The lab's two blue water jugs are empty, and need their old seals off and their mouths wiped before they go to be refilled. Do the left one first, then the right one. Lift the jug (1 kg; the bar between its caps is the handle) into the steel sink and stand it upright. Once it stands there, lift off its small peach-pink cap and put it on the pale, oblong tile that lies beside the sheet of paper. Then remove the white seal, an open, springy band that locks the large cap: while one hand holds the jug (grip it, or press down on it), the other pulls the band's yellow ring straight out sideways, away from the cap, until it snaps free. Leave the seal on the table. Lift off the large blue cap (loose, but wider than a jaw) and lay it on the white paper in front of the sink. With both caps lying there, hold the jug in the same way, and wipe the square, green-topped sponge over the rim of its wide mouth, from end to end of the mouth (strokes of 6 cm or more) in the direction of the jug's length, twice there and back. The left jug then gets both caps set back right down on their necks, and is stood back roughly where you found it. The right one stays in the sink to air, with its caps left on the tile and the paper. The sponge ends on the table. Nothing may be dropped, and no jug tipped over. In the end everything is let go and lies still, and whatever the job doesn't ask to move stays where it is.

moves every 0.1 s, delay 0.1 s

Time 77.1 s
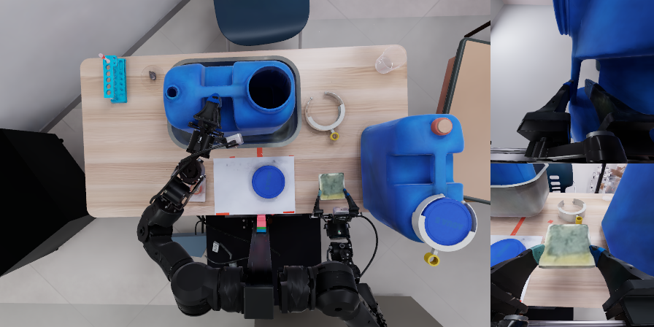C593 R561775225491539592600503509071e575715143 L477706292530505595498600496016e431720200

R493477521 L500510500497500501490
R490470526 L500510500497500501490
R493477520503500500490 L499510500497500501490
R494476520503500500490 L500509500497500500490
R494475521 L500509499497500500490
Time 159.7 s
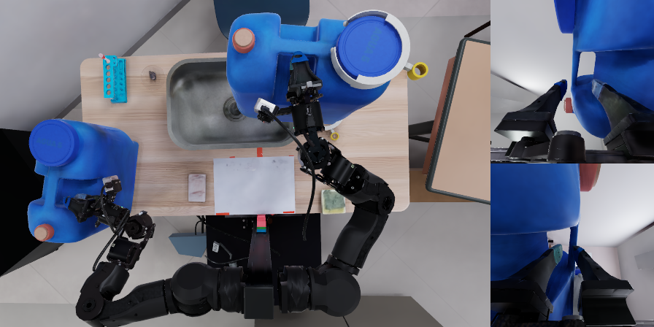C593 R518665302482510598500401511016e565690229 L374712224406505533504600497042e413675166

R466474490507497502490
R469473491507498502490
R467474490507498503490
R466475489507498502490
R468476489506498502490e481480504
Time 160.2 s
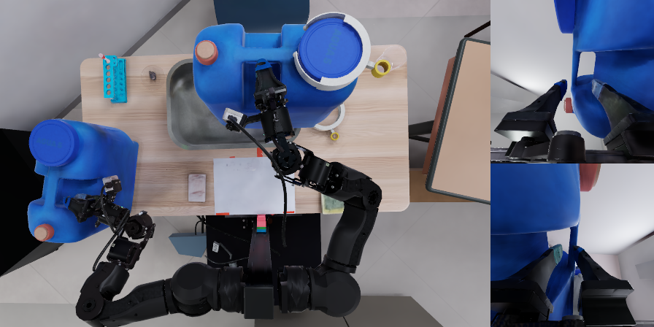C593 R501664299475511596499401511016e556685232 L374712224406505533504600497042e413675166

R468476489506499502490e481478503
R470475490507500502490
R473475491508500502490
R483476493507500503490
R488477495507501502490
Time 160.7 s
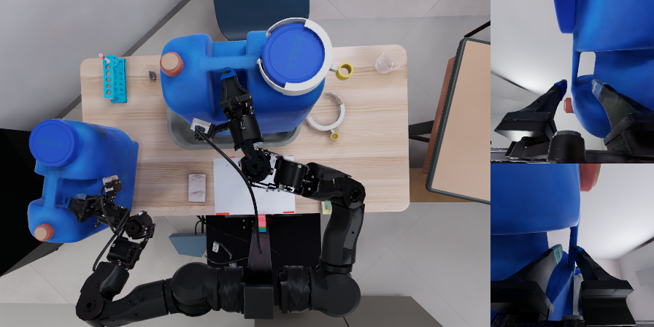C593 R485664295470512595498401512016e547681233 L374712224406505533504600497042e413675166

R490476495508502502490
R491477496508503502490e491486499
R490477494507501503490e492485498
R491477494507500502490
R494477495507501502490
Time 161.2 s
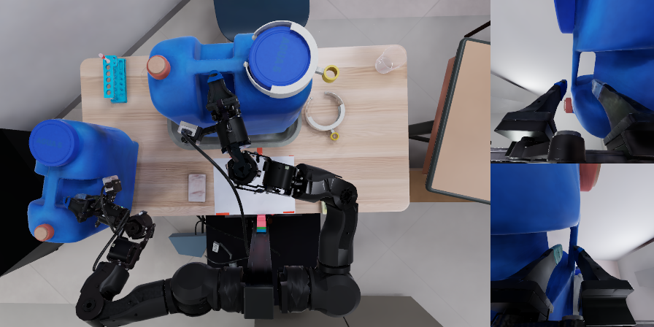C593 R481664294471512595498401512016e543679233 L374712224406505533504600497042e413675166

R495477496507502502490
R495477496507502503490
R495477496507501503490
R497477496507501502490
R500477497508502502490
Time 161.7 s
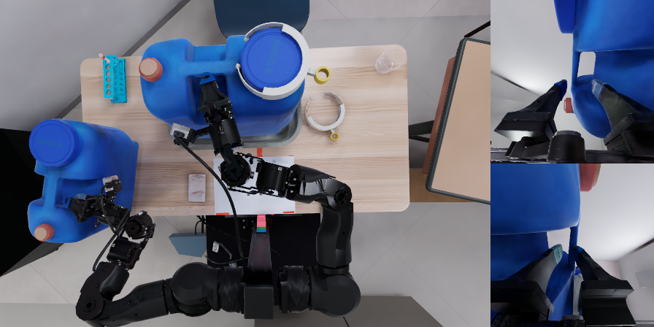C593 R477664293470512595499401512016e540678233 L374712224406505533504600497042e413675166

R502477497508502502490
R502478498507502502490
R502478497507501502490
R502478497507501502490
R501482497506501502490
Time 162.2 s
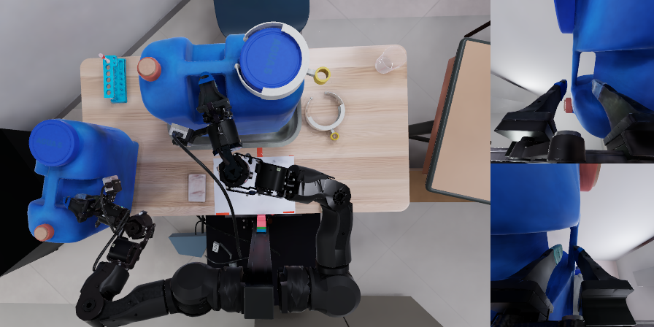C593 R477661293472508596499400508016e540678232 L374712224406505533504600497042e413675166

R500489498503500501490
R499497499
hold
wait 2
R500514498500499500490
R500529497500497500490
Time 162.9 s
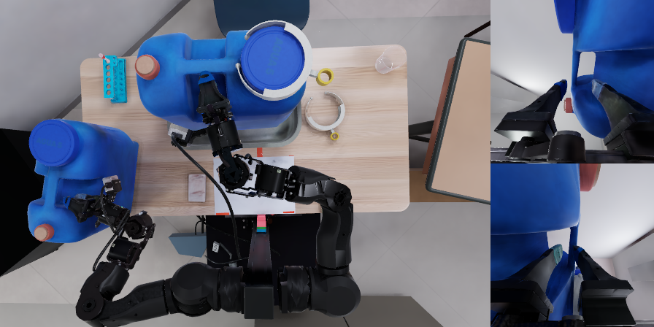C593 R477659292471504596500400504016e540678232 L374712224406505533504600497042e413675166

R499543498499496500490
R502548500497497499490
R502529501
R502525501e502525499
R501528500e501531498
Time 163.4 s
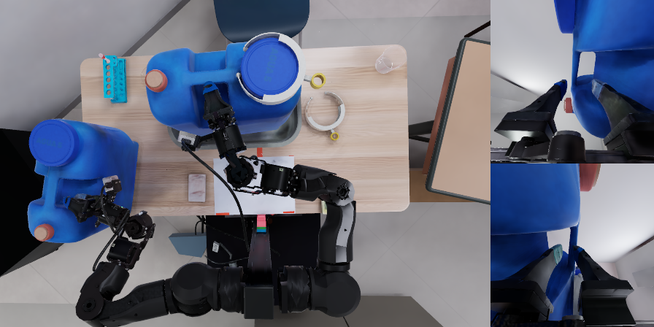C593 R477674291467504594500400505015e544687233 L374712224406505533504600497042e413675166

R501533500
R499540500497499500490
R499538499
R500531500e500528494
R500532499e498529492
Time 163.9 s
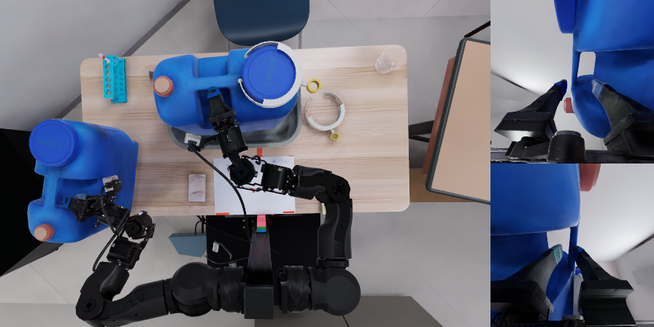C593 R477690291467504594499400504016e545698231 L374712224406505533504600497042e413675166

R501531500
R499528500
R499523499
R501518500e498518492
R501515500499500500490e497519492
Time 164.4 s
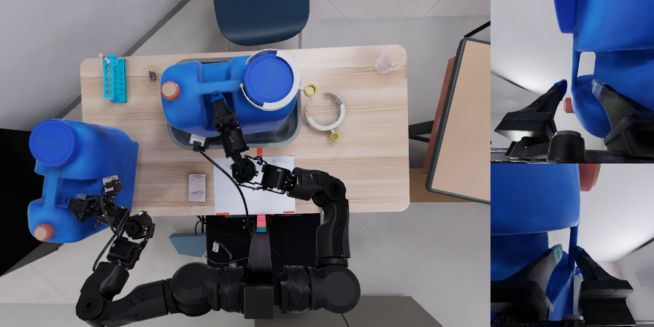C593 R478701291466504594499400504016e545706229 L374712224406505533504600497042e413675166

R500513500
R497512498
R496509497499499501490
R496508497
R496510497498499501490e495511494
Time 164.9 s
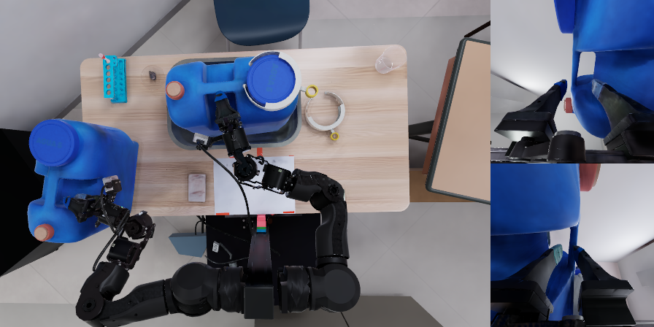C593 R479705292468506594499400506016e544711227 L374712224406505533504600497042e413675166

R496511497e495512494
R497510497497500501490
R496510496497499500490
R495510496497499500490
R495509496497498500490
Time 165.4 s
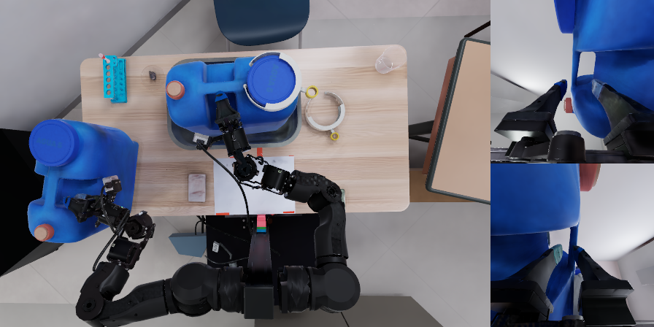C593 R479705292468505595500400505016e544713226 L374712224406505533504600497042e413675166

R495510496497498500490
R495510496497499500490
R495509496497499500490
R496509497497498500490
R497508498497498499490
R497508498497498499490
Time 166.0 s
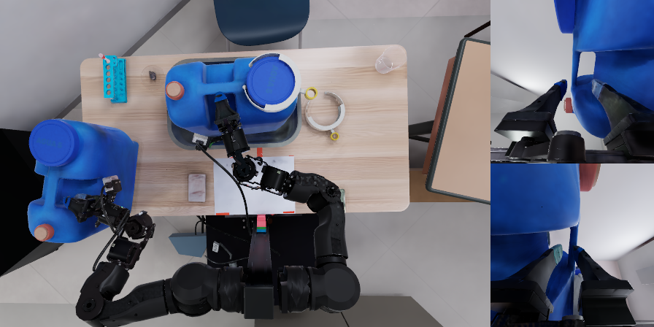C593 R479705292468505595500400505016e543713225 L374712224406505533504600497042e413675166

R498507498
R498506499
R498504499
R498503499
R499503499
R499502499
R499502499
R499502499
R499502500
R499502500
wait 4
R500501500500500500527 L500500500500500500526
